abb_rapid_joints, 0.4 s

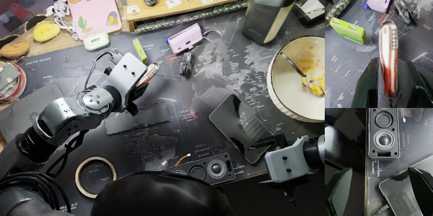R joints -19 -85 30 -9 26 -23 71, 150 -170 98, -23 60 -76, 93 36 0, 63. L joints -34 48 -22 -23 -63 60 13, 298 85 63, 56 -42 -71, -58 -81 2, 21. Camera 120 16 727, 19 2 -98, 13 -99 0
T_ROB_R: MoveAbsJ [-19.0,-85.1,29.8,-9.2,25.8,-23.1,71.4], vmax, fine, tool0;
T_ROB_R: g_MoveTo 63.0;
T_ROB_L: MoveAbsJ [-33.9,48.5,-22.2,-23.0,-63.0,60.2,13.5], vmax, fine, tool0;
T_ROB_L: g_MoveTo 20.9;

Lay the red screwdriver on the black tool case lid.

T_ROB_R: g_MoveTo 63.3;
T_ROB_L: MoveAbsJ [-14.9,64.9,-11.3,-27.3,-59.2,46.8,-1.9], vmax, fine, tool0;
T_ROB_L: g_MoveTo 5.3;
